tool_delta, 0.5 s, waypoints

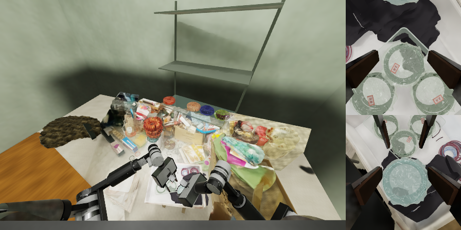R 51 741 242, -34 90 26, 62 0 78, 62. L -6 795 287, 34 90 -26, -62 0 -79, 67. Base. Camera 1172, 0 63 77, 100 0 0

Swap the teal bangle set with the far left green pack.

R500500500500500500490 L507501483500500500499
